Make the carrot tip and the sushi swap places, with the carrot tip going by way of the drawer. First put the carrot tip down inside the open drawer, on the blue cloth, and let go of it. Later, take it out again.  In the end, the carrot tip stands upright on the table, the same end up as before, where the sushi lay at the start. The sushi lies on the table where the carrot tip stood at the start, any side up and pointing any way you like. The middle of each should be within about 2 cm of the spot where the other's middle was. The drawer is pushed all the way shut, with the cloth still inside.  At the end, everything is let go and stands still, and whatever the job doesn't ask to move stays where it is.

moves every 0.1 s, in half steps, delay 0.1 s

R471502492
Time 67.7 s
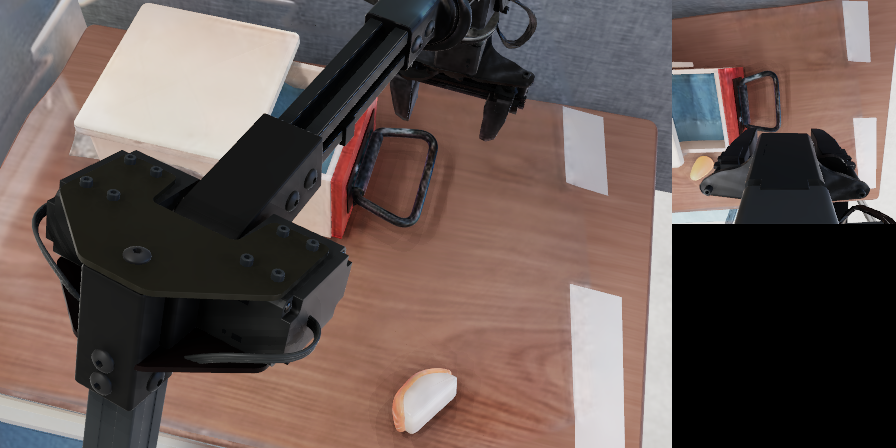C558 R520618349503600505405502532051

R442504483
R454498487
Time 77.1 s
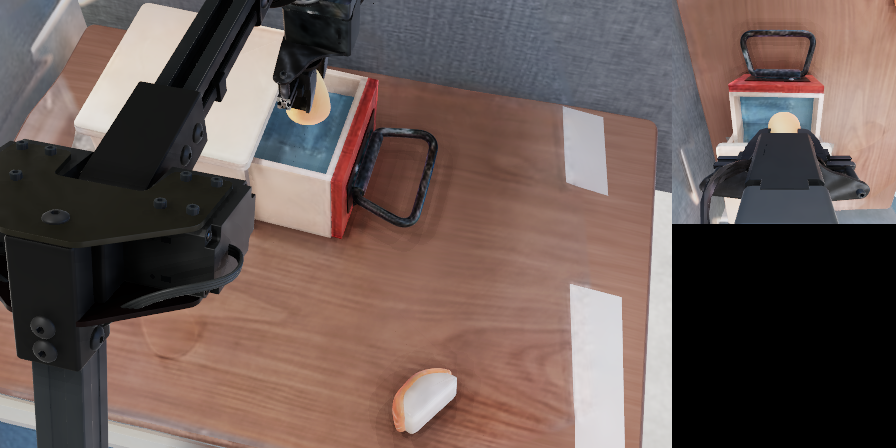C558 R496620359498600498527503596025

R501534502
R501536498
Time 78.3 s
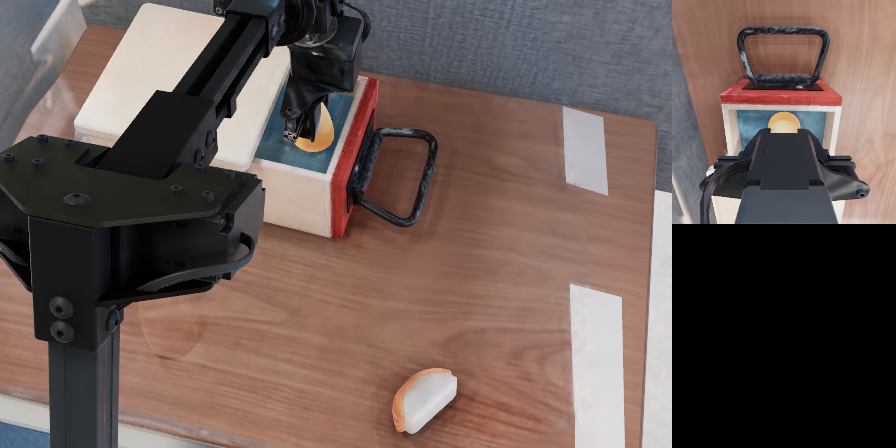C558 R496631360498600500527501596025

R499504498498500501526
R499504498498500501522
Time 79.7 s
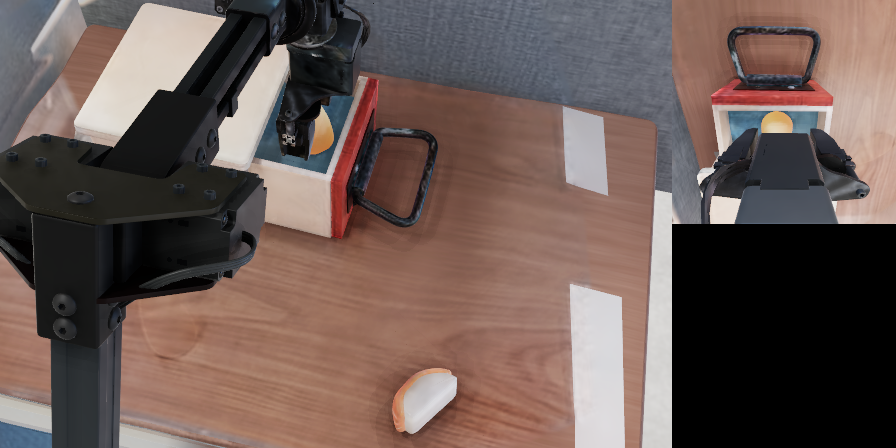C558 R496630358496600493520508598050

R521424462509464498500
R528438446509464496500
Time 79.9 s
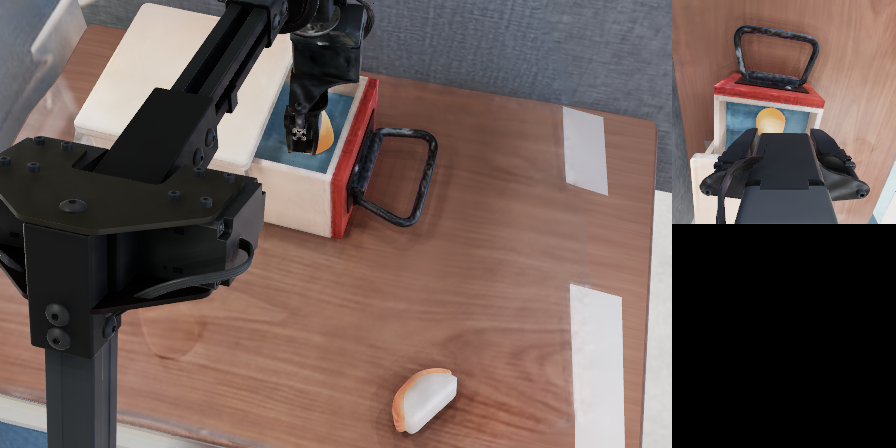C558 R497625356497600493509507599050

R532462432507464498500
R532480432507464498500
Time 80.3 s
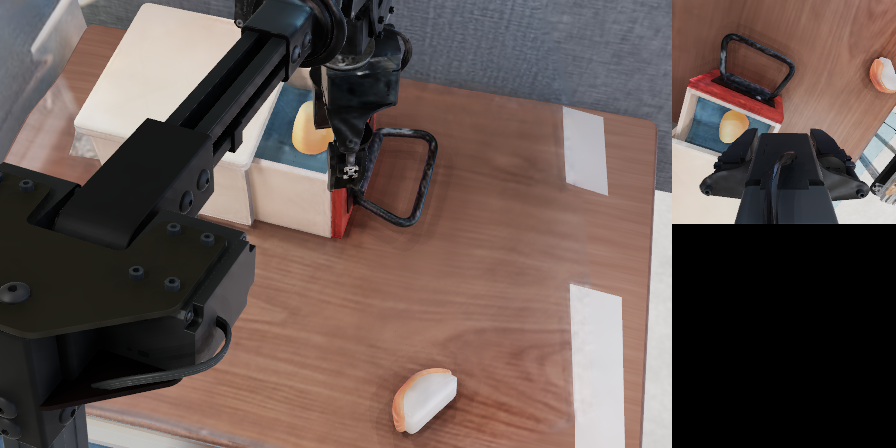C558 R502622344497600493484506599050

R522496446507468498500
R518492457505480497500
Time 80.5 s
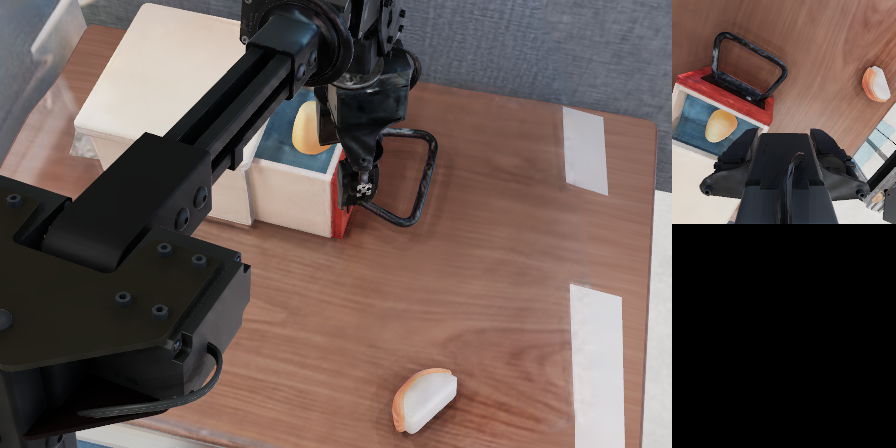C558 R503624338497600493471506595050

R522488459507482498500
R523496448507468498500
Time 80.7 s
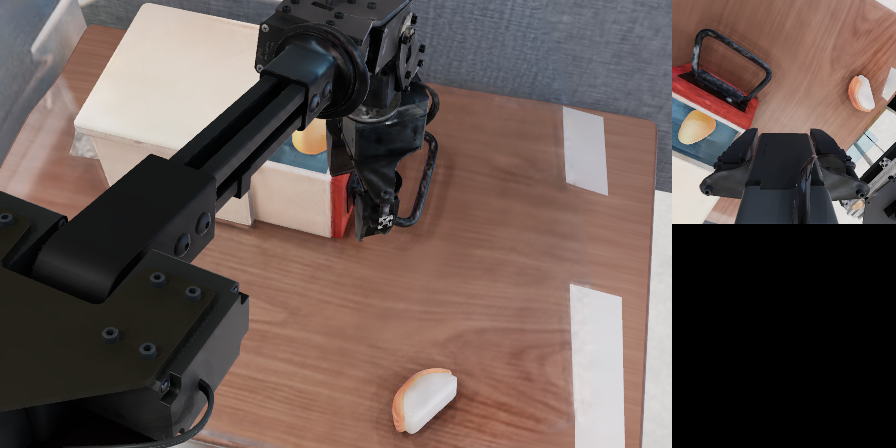C558 R505624335498600493467506594050

R517492461507482498500
R520492460507482498500
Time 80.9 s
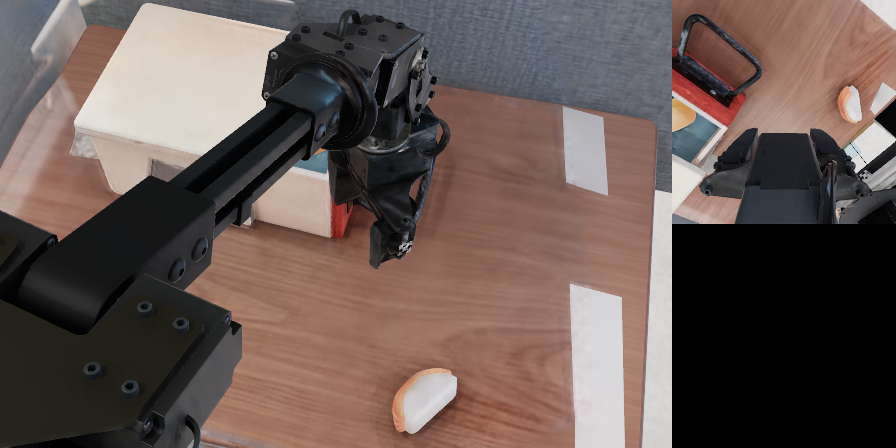C558 R507626329498600493457506590050

R521498448507468498500
R518494459507482498500
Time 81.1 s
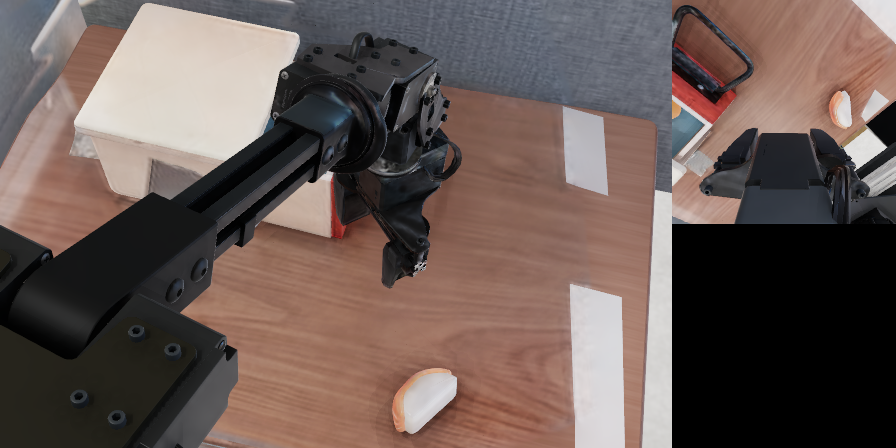C558 R508627326498600493448505585050

R519496462507482498500
R523502450507468496500
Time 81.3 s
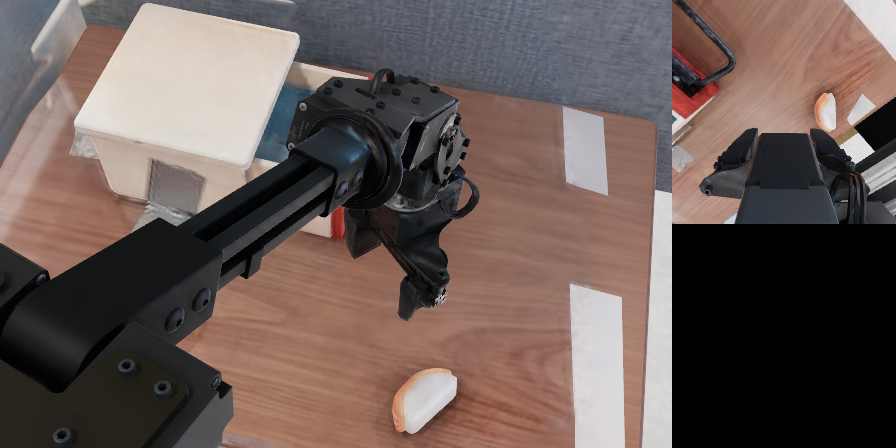C558 R510629321498600493440504580050

R517498461505482497500
R519500464505498497500
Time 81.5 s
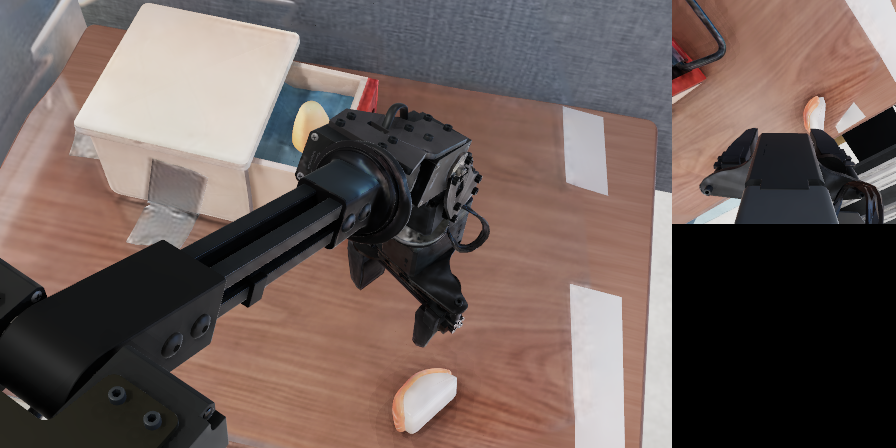C558 R511631317498600493434504575050

R517508461507498496500
R518510457506500495500
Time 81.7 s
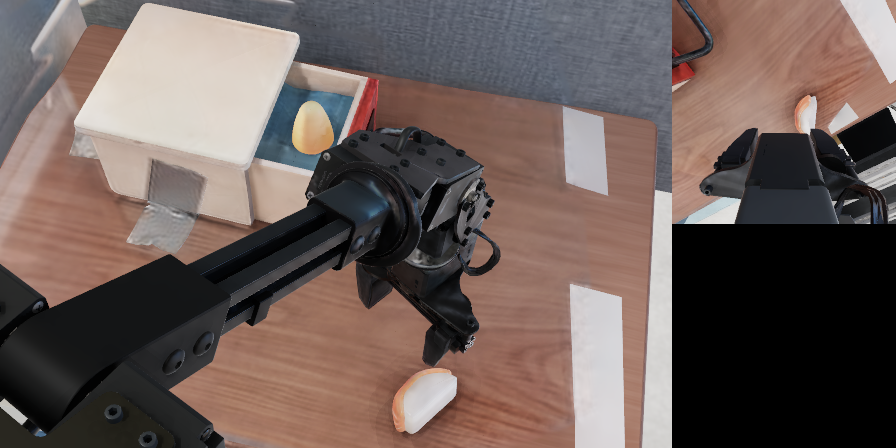C558 R513633312498600494433503574050

R513498475505500497500
R508498486505500497500
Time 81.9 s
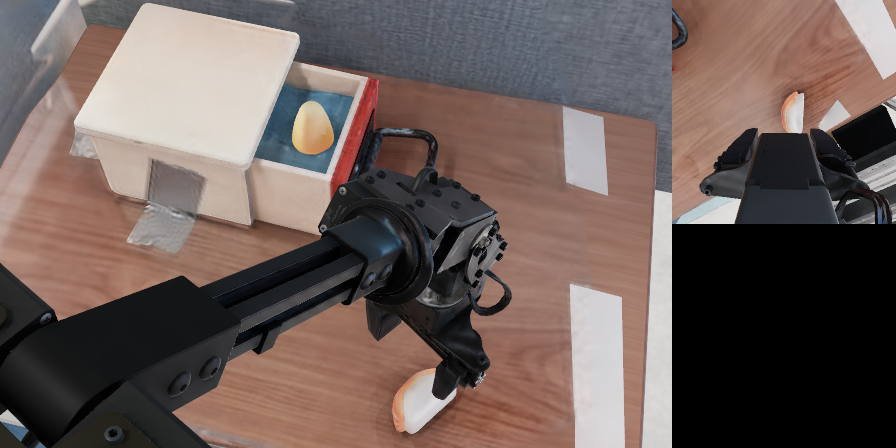C558 R514635309497600493433503574050

R508504488506500495500
R508506488506500495500
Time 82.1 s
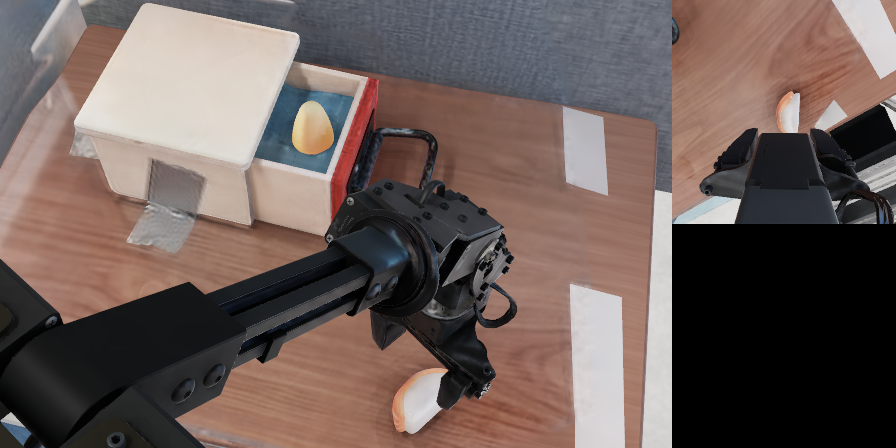C558 R515636308498600494433503574050

R507504490
R506502493
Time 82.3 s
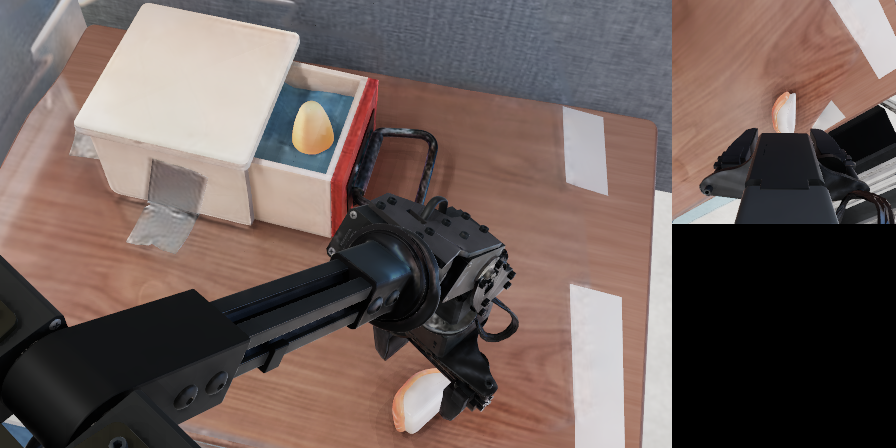C558 R515637307499600495433503574050

R503504497
R502506499
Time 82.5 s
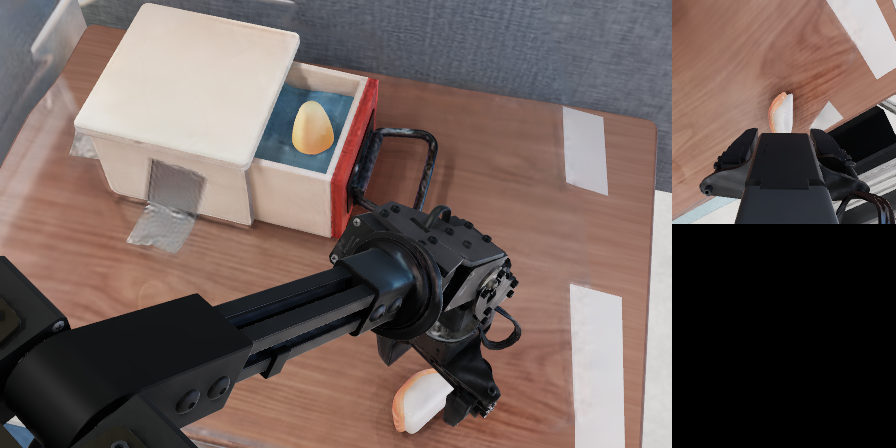C558 R516637306500600496433503574050

R502508501
R501510498
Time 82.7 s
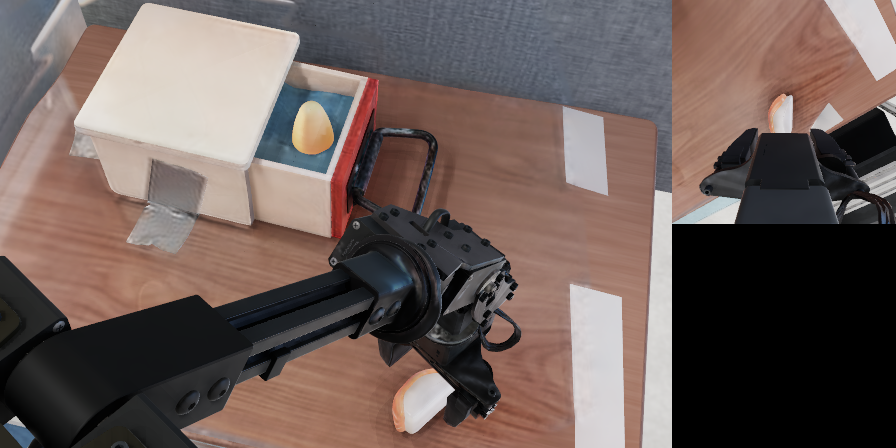C558 R516638307501600497433503574050

R501508498
R499506498
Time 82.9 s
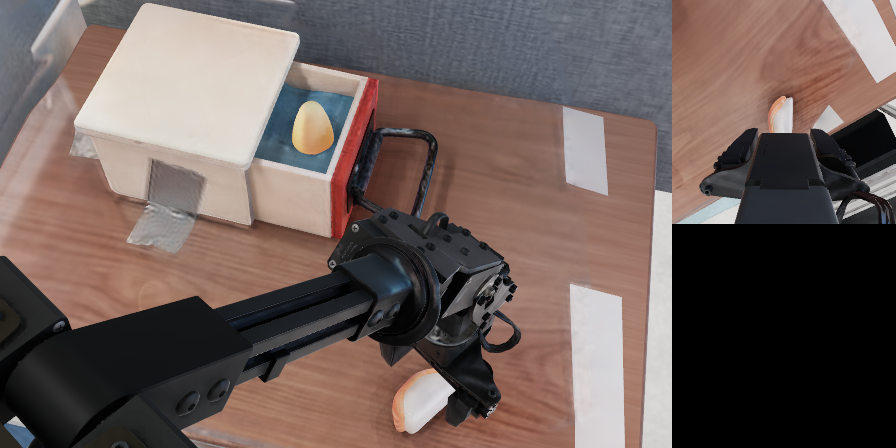C558 R516638307501600497433503574050

hold
hold
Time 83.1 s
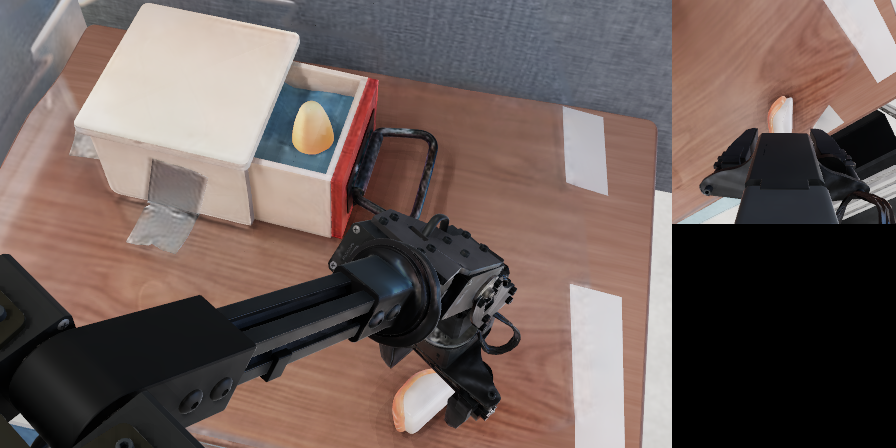C558 R516639307501600497433503574050

hold
R498518501
R494530505
R493532504
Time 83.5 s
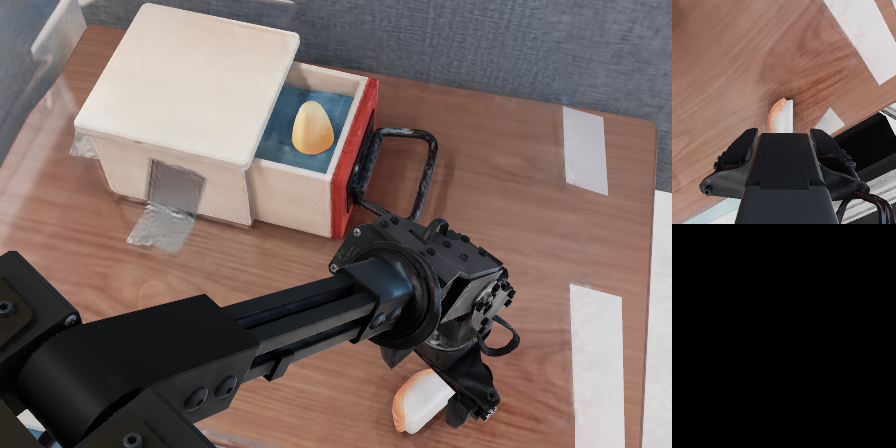C558 R516640307502600498433502574050

R493526502
R496522501
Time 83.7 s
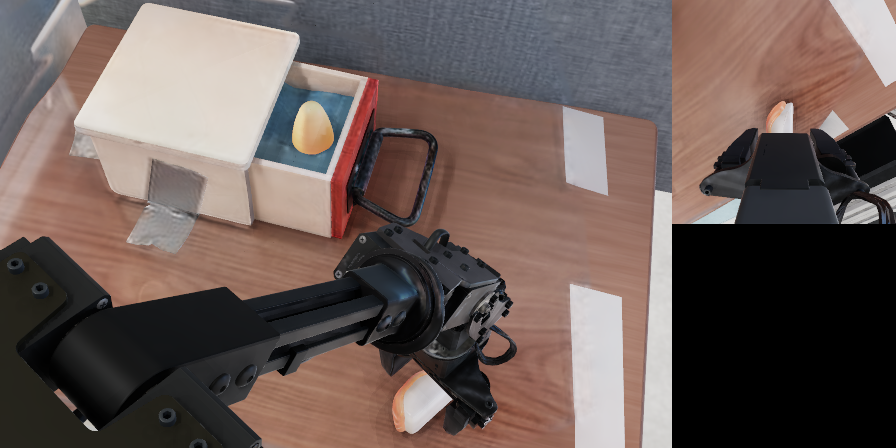C558 R516644307501600498433502574050

R496518501
R496516499
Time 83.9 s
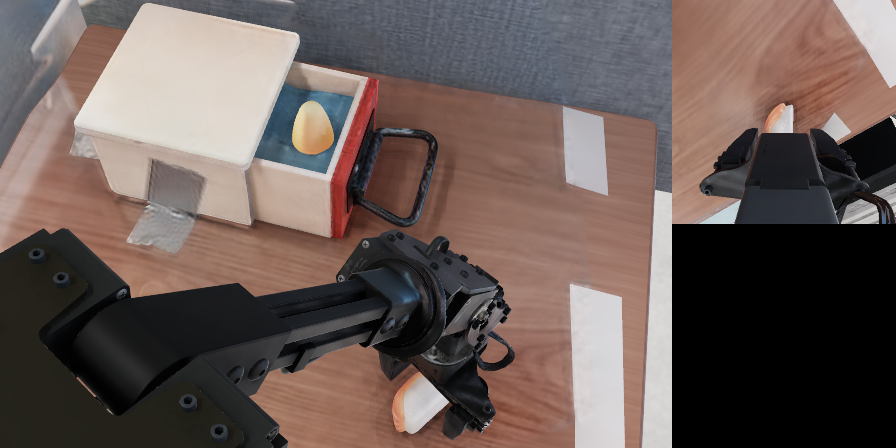C558 R516645307501600498433502575050

R498516499
R498516501
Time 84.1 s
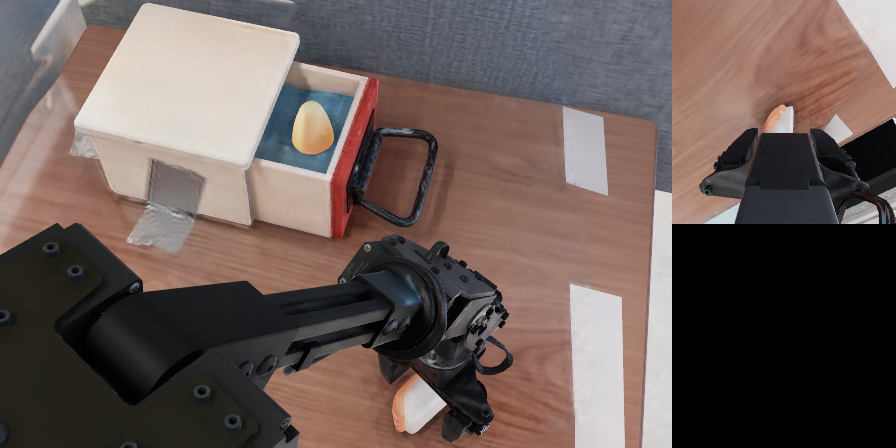C558 R516647307501600498434502575050

R496518501
R498510499499500502460
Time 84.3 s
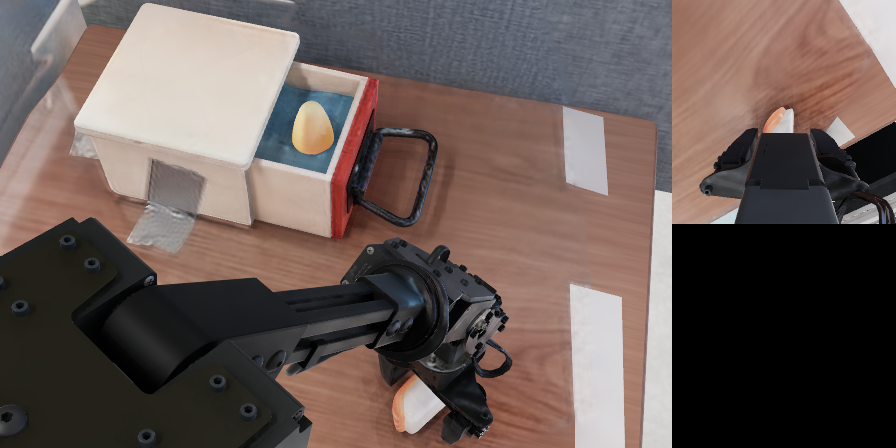C558 R517649307501600498434502575050

R496504501499500502460
R498500501500500500463
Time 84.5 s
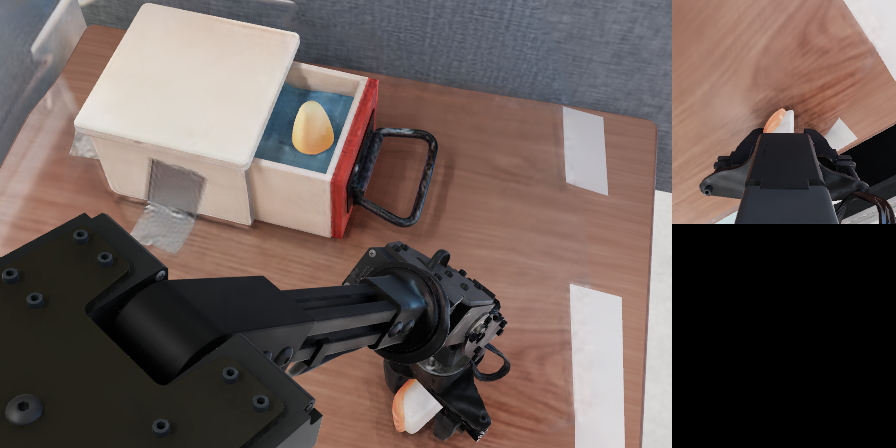C558 R516649307501600498434502575032

R498500501500498500473
R498502499500498500473
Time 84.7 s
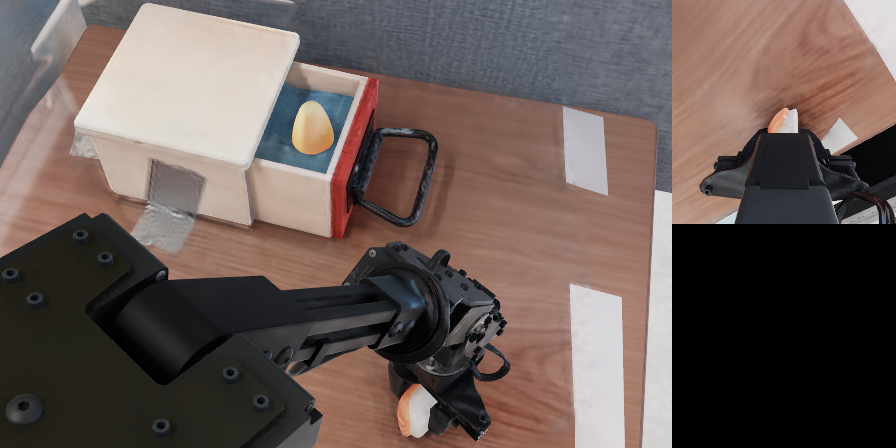C558 R516649307501600498434502575027

R498502499500500500473
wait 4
R488476507500504500490
R477454514500506500490
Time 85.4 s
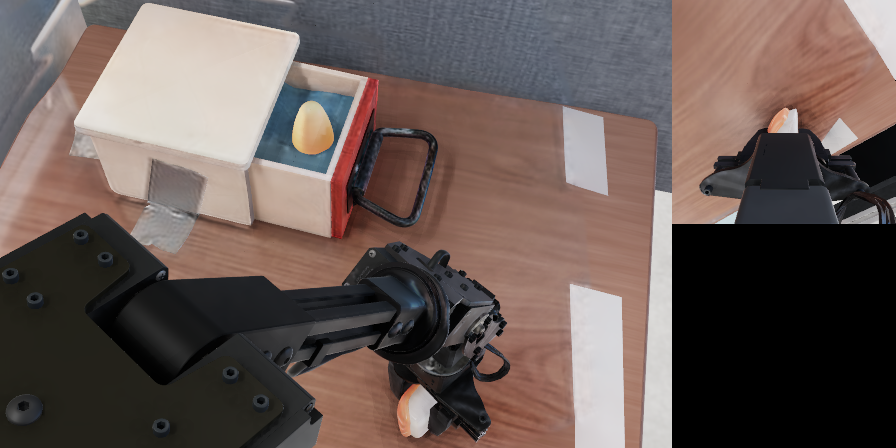C558 R516649307500600498435502576027

R456452529500508500490
R446456543504508495490
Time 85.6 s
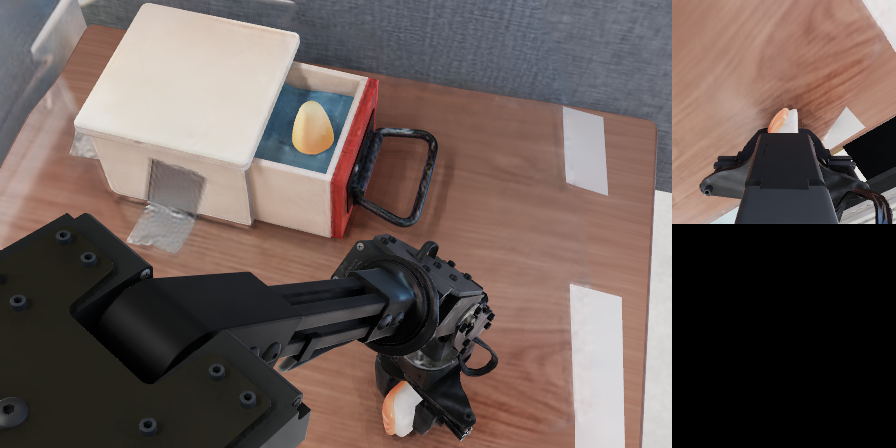C558 R511647308497600495439502579027

R441462547506504495490
R437472544506504495490
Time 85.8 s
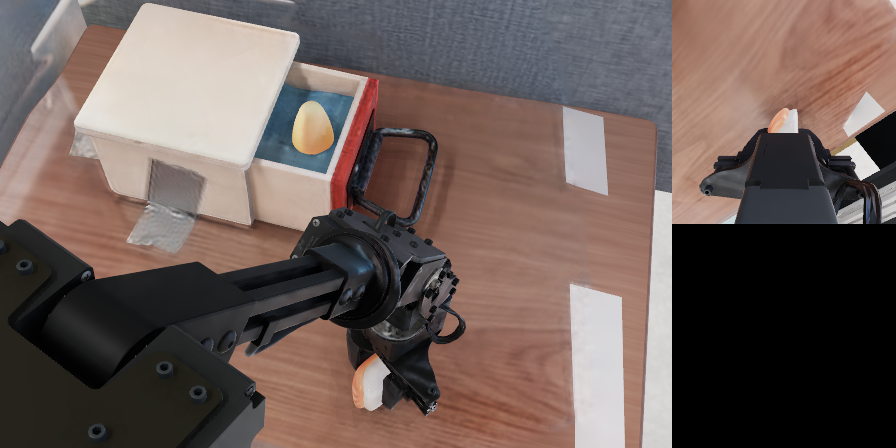C558 R507645311497600495442502581027

R437478546506506495490
R435480546503504497490
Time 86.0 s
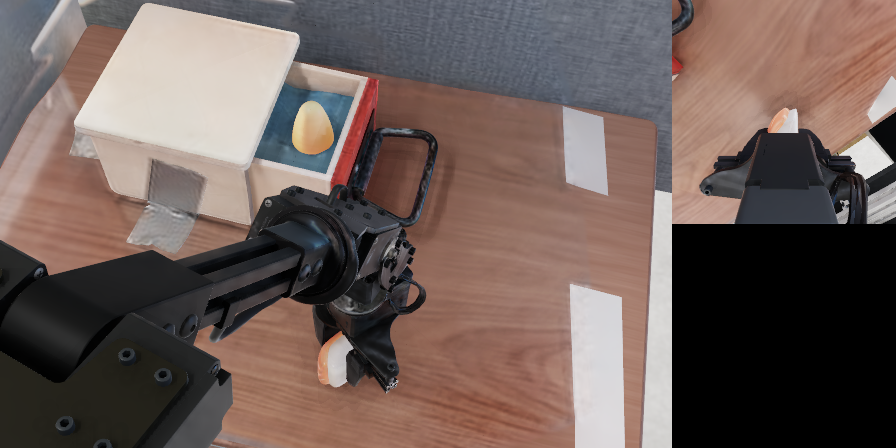C558 R501644315497600496445502584027

R457480533
R459482534505500497490
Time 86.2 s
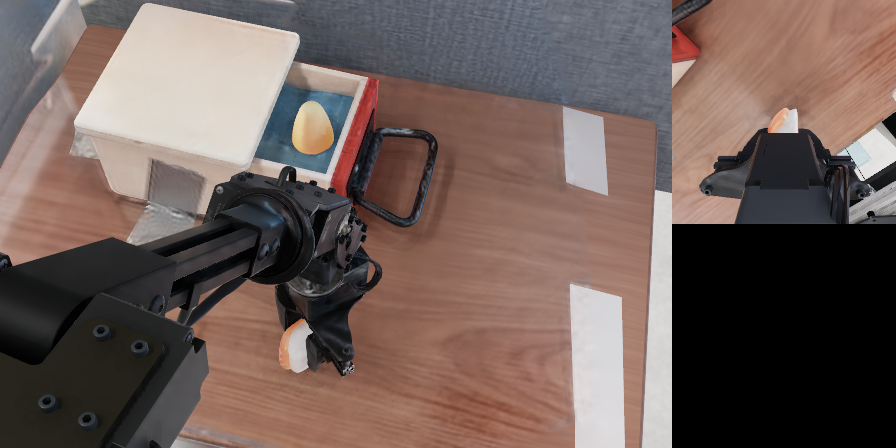C558 R493644318497600494446504584027

R452484543506506495490
R440486549505504497490
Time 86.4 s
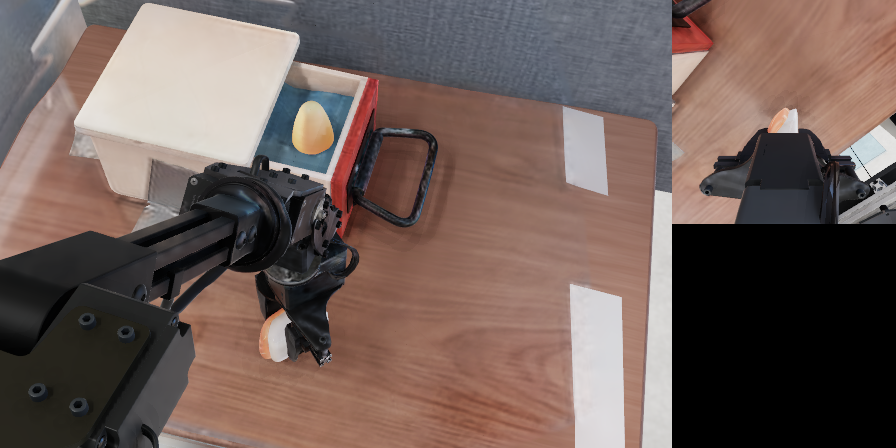C558 R490644321497600495450503586027

R457490533
R460496532502504499490
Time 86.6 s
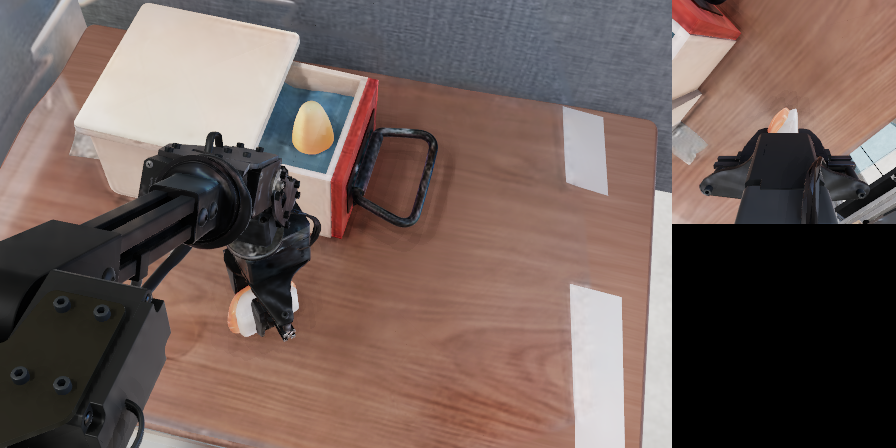C558 R485642325498600497450502587027

R457502533502510499490
R458506532501504498490
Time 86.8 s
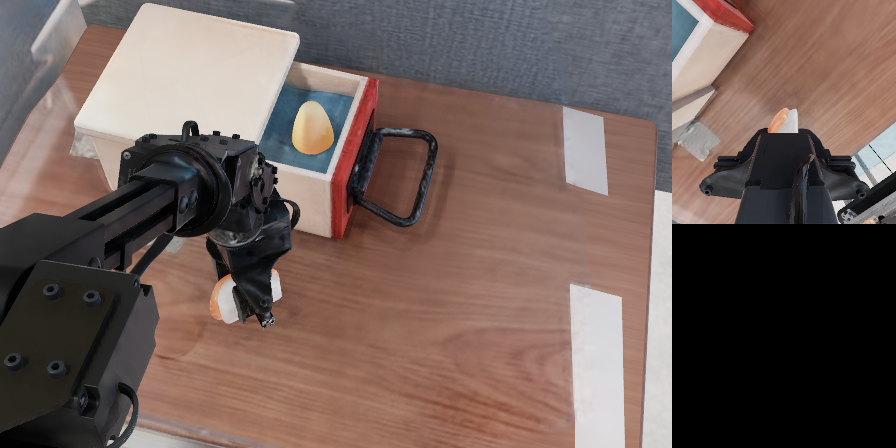C558 R480643328498600498455501589027

R466510524501506498490
R476512520501508498490
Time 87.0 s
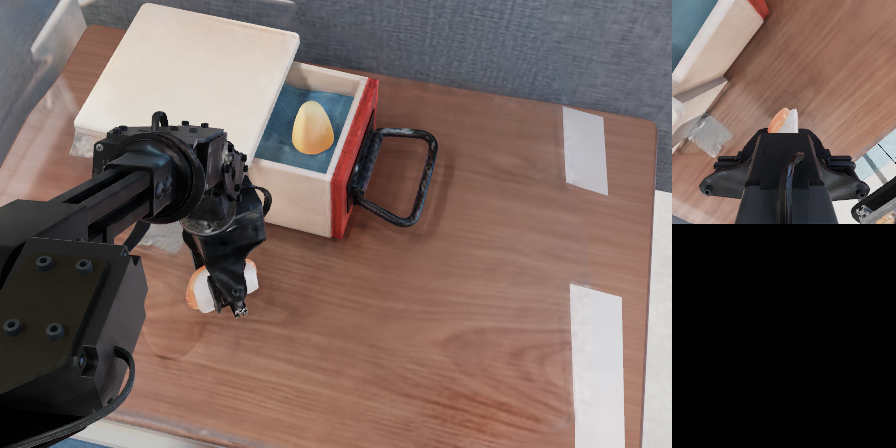C558 R477643330498600497457502590027

R480510517501506498490
R489504518
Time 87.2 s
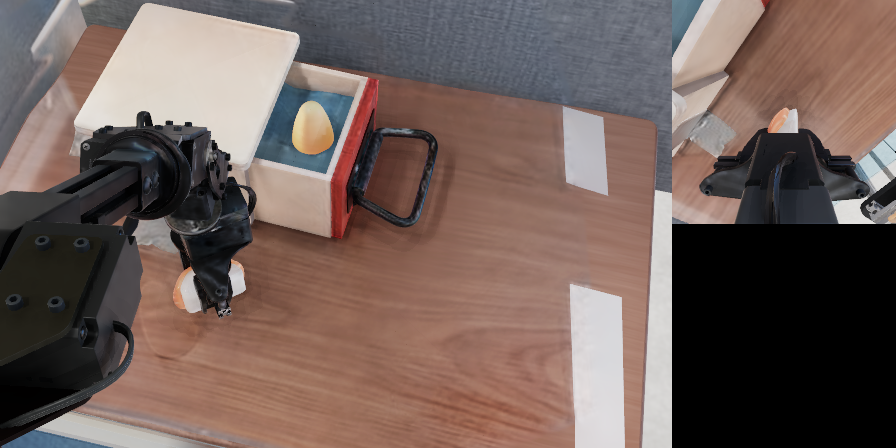C558 R474645331498600496460503592027

R494506513502502499490
R497508512502504499490
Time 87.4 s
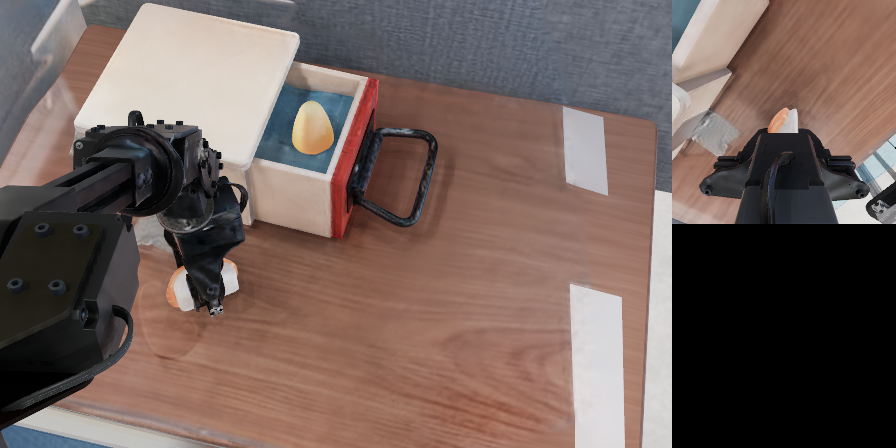C558 R474646331498600496461503592027

R497512510501504498490
R500508508
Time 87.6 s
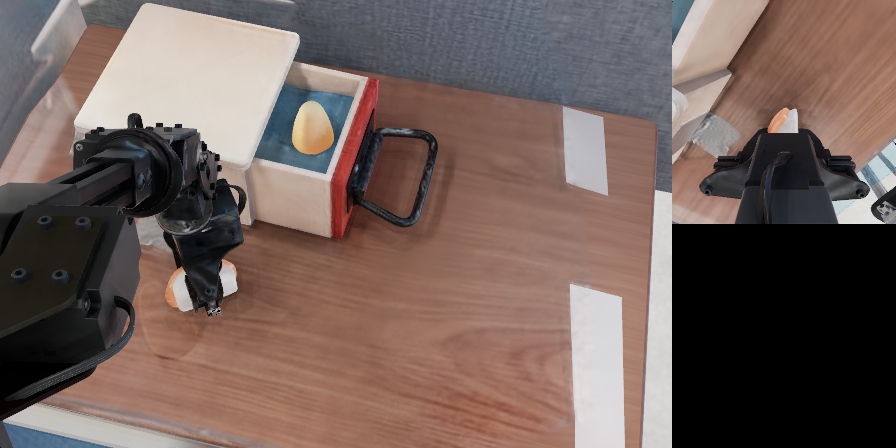C558 R473647331498600496462503593027

R502508509
R501508511
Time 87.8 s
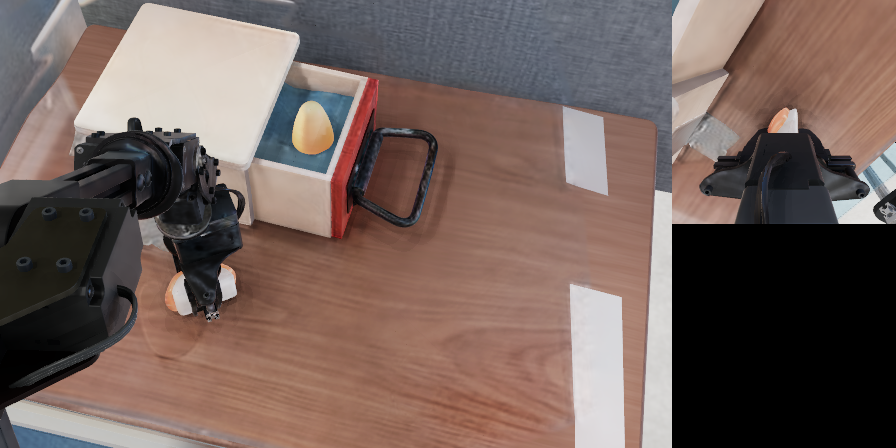C558 R473649331498600495463504593027

R502506509
R502502509502500501525
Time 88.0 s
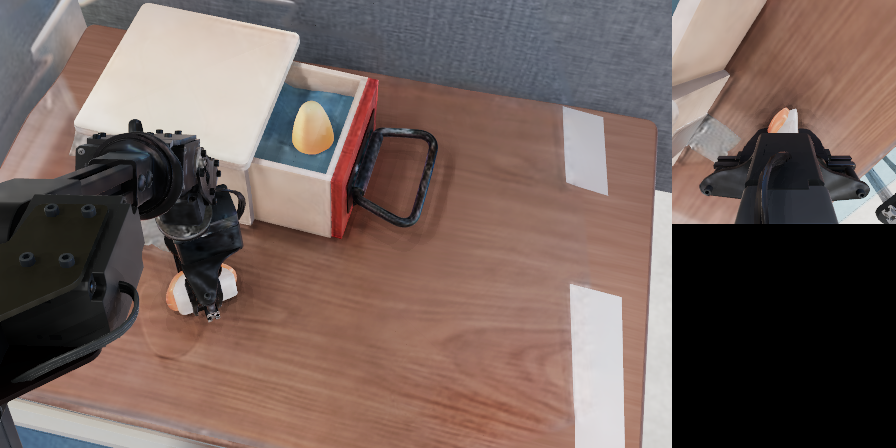C558 R473649332498600496463503593027

R500502506502500501525
R502502507501500498521
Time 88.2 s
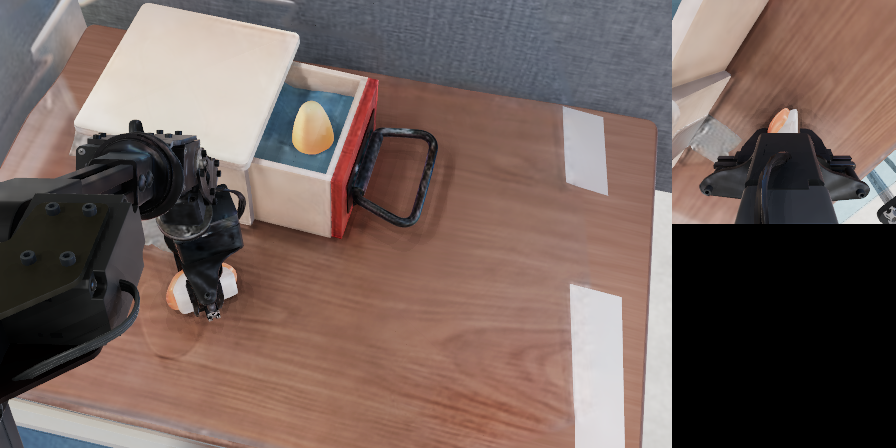C558 R473650332498600496463503593038

R502496507
R500496506
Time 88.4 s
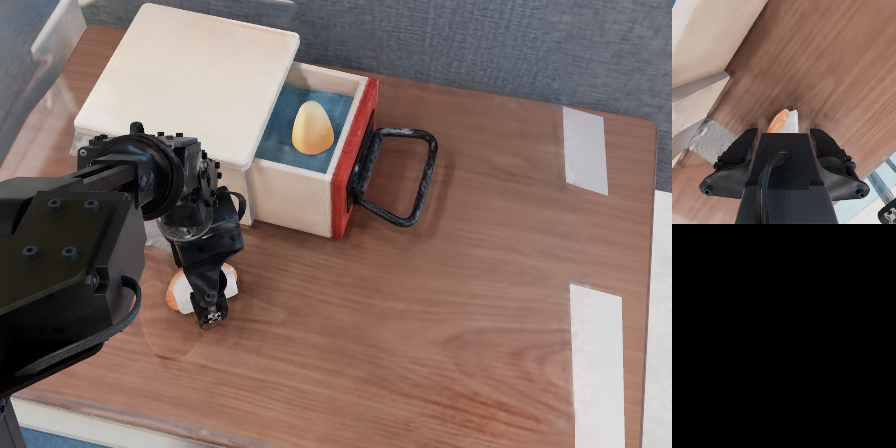C558 R473650332498600496463503593050

R500496506
hold
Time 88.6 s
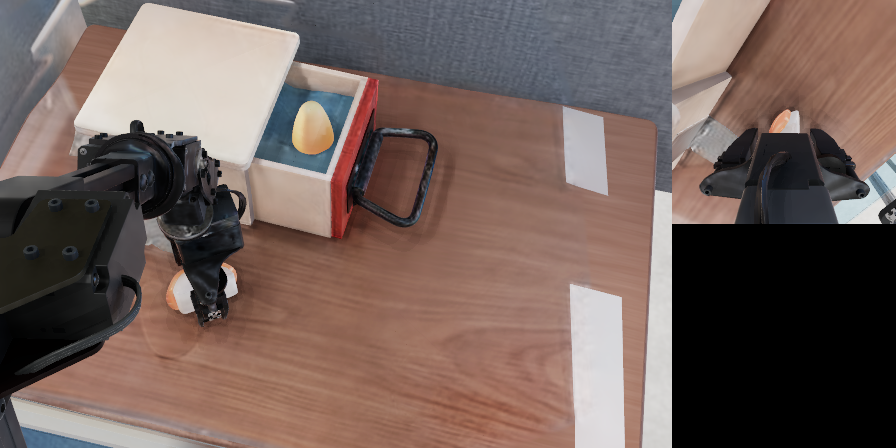C558 R473650333499600497463503593050

hold
hold
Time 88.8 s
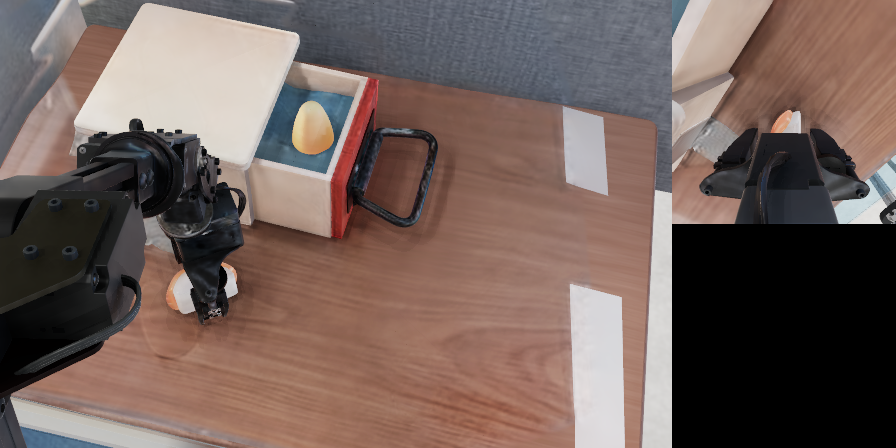C558 R473650333499600497463502593050

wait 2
R502474501
R502450501
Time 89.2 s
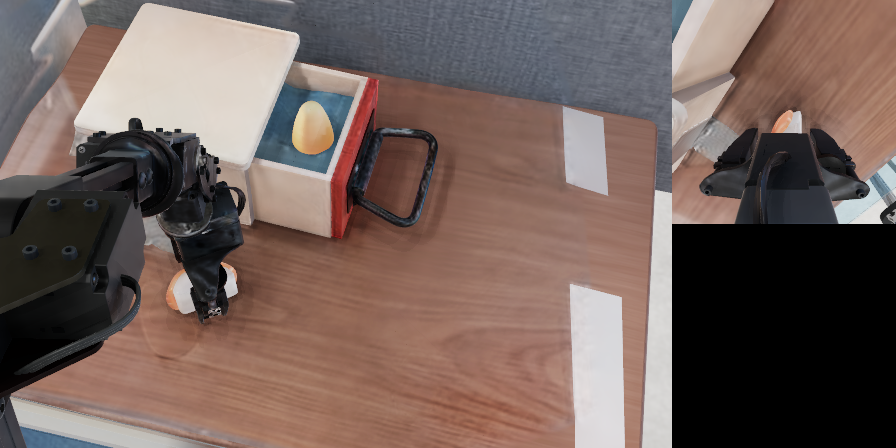C558 R473649332499600495463504593050

R501416502
R504388509508502500500
